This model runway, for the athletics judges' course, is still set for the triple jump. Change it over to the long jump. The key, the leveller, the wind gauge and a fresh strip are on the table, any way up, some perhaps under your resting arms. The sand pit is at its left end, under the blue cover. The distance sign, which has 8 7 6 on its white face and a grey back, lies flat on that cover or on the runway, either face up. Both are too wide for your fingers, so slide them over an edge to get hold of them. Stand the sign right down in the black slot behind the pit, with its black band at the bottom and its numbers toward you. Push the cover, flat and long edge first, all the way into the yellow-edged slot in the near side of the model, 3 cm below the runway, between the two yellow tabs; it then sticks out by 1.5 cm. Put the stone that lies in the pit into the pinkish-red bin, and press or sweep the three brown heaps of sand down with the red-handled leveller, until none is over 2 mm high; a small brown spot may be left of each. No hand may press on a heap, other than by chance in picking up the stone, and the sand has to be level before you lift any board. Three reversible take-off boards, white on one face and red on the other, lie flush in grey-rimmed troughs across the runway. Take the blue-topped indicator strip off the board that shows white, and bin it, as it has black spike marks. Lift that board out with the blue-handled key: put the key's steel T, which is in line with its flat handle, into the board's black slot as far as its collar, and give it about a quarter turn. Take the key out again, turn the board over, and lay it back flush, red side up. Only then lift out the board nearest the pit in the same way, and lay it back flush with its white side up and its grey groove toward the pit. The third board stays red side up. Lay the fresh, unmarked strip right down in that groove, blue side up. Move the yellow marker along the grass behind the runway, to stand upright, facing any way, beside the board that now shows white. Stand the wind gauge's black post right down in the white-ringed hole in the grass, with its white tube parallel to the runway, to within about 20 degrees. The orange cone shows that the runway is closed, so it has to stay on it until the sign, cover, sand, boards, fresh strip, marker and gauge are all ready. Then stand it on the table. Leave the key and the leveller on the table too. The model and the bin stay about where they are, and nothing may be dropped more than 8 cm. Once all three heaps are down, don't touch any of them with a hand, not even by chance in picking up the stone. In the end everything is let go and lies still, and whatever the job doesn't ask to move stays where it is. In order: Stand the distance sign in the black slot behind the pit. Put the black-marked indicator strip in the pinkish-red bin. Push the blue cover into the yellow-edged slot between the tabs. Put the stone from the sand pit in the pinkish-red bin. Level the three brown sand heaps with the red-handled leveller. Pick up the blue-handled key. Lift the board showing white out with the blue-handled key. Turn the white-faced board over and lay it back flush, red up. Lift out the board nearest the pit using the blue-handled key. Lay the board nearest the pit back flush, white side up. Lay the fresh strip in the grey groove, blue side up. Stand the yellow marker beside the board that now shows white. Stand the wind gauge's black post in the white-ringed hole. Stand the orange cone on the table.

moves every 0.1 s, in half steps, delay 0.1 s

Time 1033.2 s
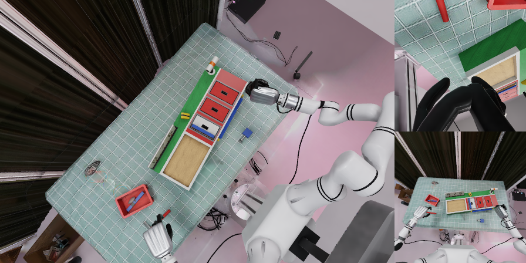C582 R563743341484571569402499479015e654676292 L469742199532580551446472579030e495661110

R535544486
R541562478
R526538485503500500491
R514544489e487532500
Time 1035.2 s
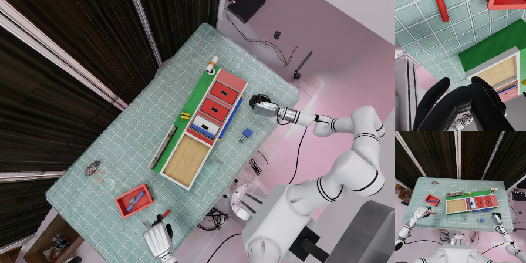C582 R572774336486570570402500480015e646699287 L469742199532580551446472579030e495661110

hold
R500502500499500498540
R500502500499500498540
R500500500500500500540
R500494503501500502521
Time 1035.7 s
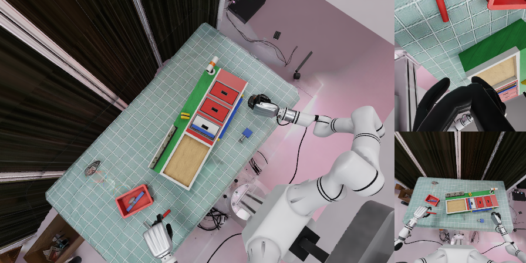C582 R572774335486570570402500480044e646699287 L469742199532580551446472579030e495661110

R500496503501500502512
R500498500500500500505
hold
hold
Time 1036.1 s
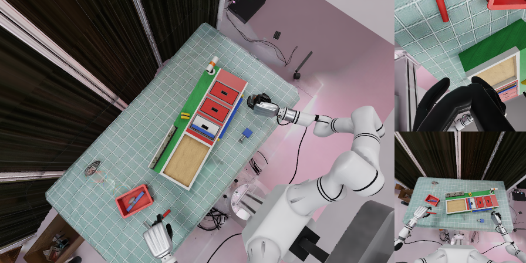C582 R571774335485570570402500480057e647698287 L469742199532580551446472579030e495661110

R502500503
R508474491
R512446480
R540438487
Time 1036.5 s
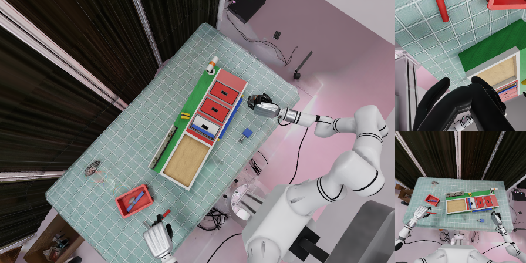C582 R572768333485570570402500479057e650694287 L469742199532580551446472579030e495661110

R567442498
R588444505
R591444506
R555468503
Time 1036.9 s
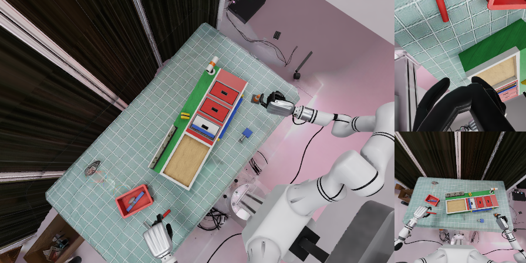C582 R588757334486570570402500480057e657683286 L469742199532580551446472579030e495661110

R517490499
R499500496
hold
hold
